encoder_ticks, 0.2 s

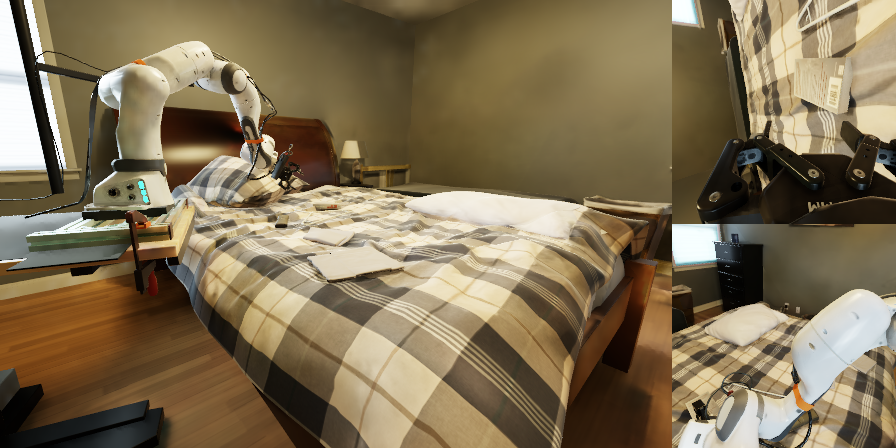R joints 37 58 14 -83 -115 137 42, 617 538 153, 86 8 -50, -50 -4 -86, 88. Camera 219 -1064 305, 34 91 -23, 93 -36 0
2468,2712,2202,1102,742,3602,2521,88

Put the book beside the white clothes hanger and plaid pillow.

2473,2708,2198,1093,745,3597,2525,88
